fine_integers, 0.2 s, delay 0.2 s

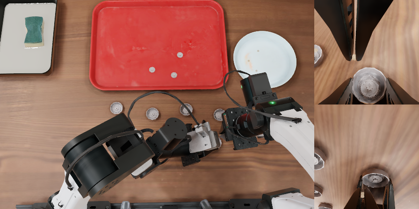R 202 -148 45, 2 36 -93, -98 -16 -8, 5. L 185 -122 13, 15 -87 -47, -98 -17 1, 35. Camera 17 29 913, 30 0 -95, -2 -100 0
20232,-14830,4468,-21691,18211,3173,493,18508,-12165,1254,17196,-14351,10216,3453

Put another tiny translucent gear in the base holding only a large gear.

18844,-14165,3866,-21653,18337,3794,0,18532,-12165,1248,17193,-14355,10221,2962
